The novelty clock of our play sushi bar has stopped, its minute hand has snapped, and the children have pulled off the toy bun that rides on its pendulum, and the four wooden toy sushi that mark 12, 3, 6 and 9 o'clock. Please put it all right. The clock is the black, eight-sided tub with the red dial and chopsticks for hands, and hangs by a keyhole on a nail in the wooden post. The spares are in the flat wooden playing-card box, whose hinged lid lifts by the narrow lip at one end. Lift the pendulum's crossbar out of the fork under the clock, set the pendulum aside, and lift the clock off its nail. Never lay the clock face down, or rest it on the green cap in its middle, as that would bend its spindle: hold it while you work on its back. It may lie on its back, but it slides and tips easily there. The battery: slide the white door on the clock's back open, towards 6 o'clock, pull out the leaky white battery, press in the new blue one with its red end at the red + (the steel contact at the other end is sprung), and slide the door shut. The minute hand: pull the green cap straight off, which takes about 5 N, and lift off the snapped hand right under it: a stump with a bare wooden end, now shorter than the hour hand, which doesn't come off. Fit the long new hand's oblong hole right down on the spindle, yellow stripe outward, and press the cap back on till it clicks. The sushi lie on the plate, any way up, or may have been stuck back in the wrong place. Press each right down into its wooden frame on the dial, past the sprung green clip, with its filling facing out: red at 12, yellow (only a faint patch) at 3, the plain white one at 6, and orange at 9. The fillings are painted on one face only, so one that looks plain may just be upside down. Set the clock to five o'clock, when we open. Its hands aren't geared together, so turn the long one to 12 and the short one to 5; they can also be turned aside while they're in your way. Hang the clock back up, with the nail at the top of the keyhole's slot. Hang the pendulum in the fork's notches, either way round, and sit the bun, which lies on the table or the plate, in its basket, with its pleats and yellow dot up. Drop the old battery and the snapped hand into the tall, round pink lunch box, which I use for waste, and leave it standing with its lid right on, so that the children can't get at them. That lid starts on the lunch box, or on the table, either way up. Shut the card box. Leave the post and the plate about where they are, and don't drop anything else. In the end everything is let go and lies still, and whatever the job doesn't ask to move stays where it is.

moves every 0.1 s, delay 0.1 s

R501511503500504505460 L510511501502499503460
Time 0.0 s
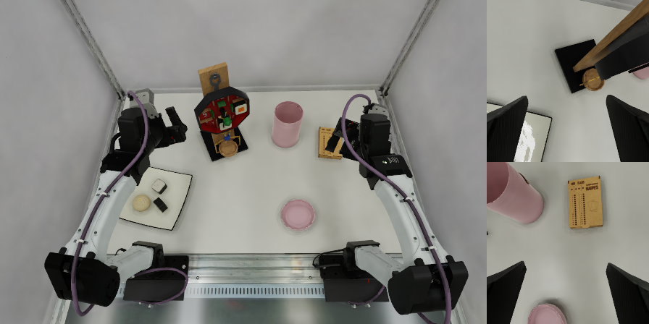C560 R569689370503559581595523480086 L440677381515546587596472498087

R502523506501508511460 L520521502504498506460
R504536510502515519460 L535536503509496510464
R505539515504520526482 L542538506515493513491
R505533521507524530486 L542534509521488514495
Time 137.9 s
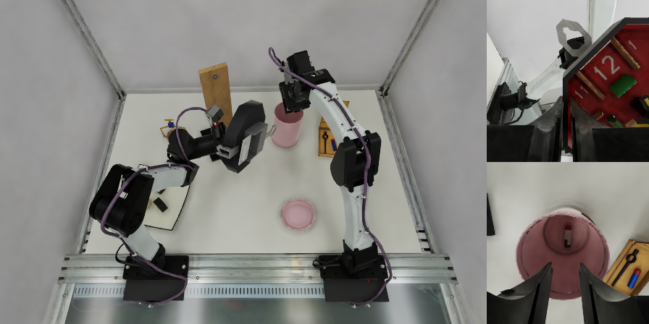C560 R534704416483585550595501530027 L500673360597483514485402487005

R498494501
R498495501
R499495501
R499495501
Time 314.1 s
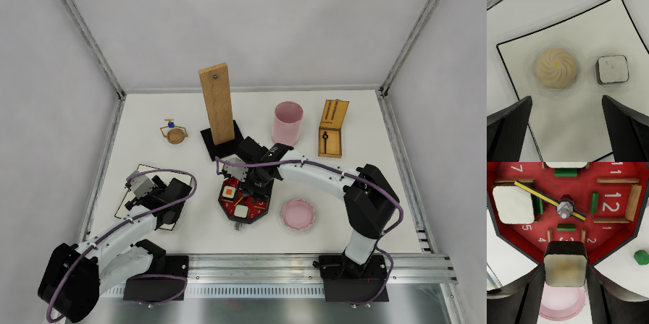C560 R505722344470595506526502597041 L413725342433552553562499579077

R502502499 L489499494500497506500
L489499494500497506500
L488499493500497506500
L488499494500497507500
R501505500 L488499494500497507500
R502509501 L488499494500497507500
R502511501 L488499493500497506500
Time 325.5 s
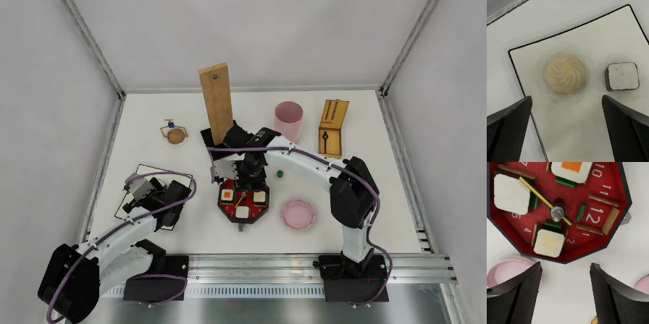C560 R499716351476597495471498596050 L410725340429547552560501580077

R484489483497456496500
R485492482497456496500
R490503482496464497500
R495511482496471497500
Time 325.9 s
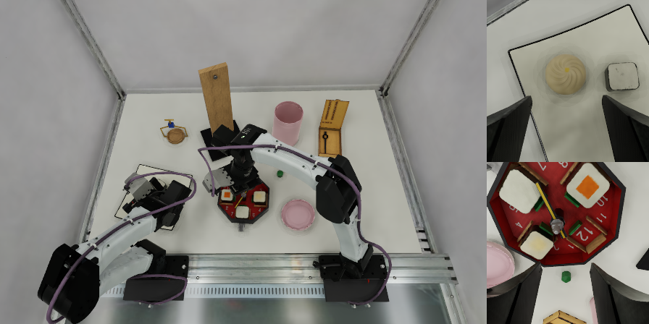C560 R494715350482598489441498580050 L410725340429547552560501580077

R499508484496481498500
R501504485496488498500
R501500486496493499500
R501499486496496499500
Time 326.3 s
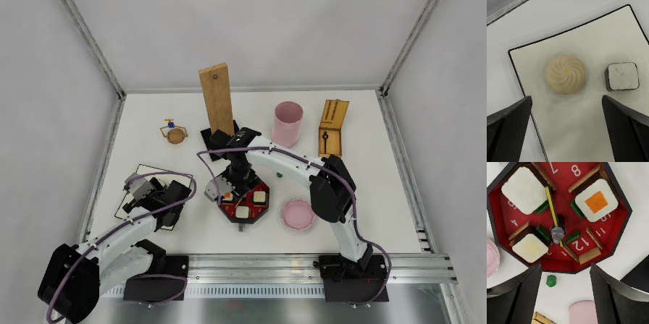C560 R492718350485598486427499569050 L410725340429547552560501580077

R502499486495497499500
R501498486496497499500
R500497486496497499500
R501497486496498499500
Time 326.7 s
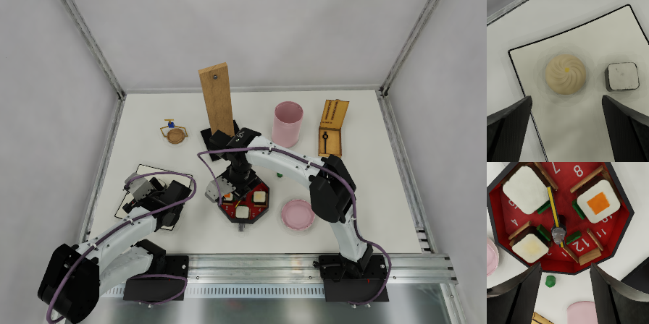C560 R493718350486598486427499568050 L410725340429547552560501580077

R501497487496498499500
R501497486496498499500
R501497486496498499500
R501497487496498499500
R500497487496498499500
R500496487496498499500
R500496487496498499500
R500496487496498499500
R500496487496498499500
R500496487496498499500
R500496488496498499500
R501496491497499500500
R501497495
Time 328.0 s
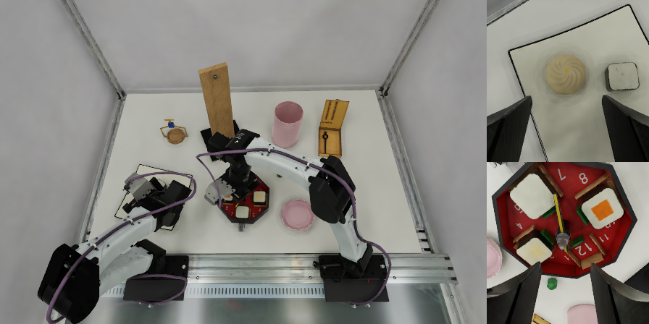C560 R492718347487598483425501566050 L410725340429547552560501580077

R500496498
R500496499
R501497499
R501497499
R501496499
R501497499
R501496499
R501496499
R501497499
R501497499
R500506497500494500482
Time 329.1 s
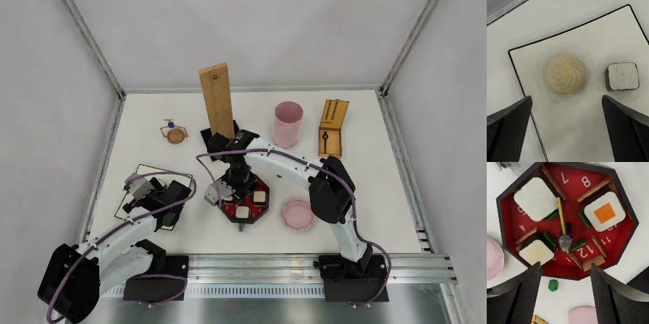C560 R492718347487598483425502566050 L410725340429547552560501580077

R500514496501489501482
R500516495501488500486
R500518496501489501500
R496513500502491502500
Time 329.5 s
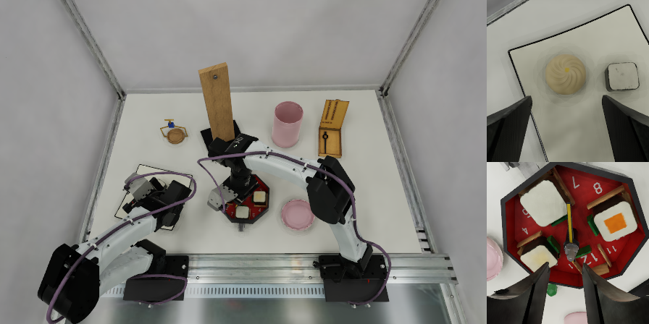C560 R493723345490597480420504559032 L410725340429547552560501580077

R496511502502494503500
R497510502502496502500
R498511501502498501500
R499510501
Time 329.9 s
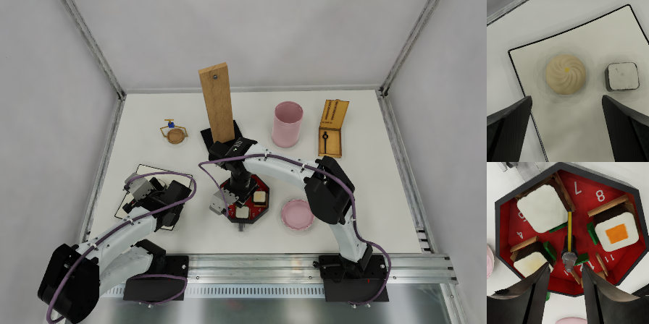C560 R493726345489598481417502555032 L410725340429547552560501580077

R499511501
R499511502
R500512502
R500510502
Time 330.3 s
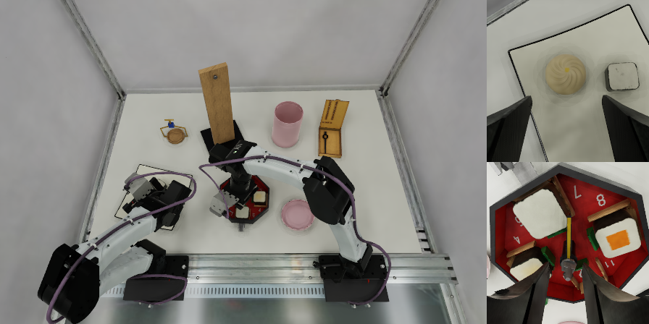C560 R492728345489598481417501555032 L410725340429547552560501580077

R501507502
R500504502
R501503502
R501503501
